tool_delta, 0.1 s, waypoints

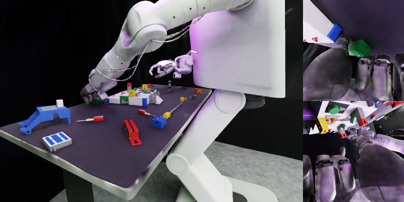R 16 99 969, -63 63 -45, 73 29 -61, 25, tips -38 -78 198, -35 -109 197, -18 -75 99, 1 -78 90, 19 -87 80. L -305 233 837, 2 89 45, -100 0 6, 52, tips -49 67 200, -48 128 200, -17 75 101, 3 76 93, 21 82 84. Camera 243, 0 26 97, 100 0 0

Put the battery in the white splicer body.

R501500500500500500502t500499500i500501499 L507500497500497500503t500500500i500500500
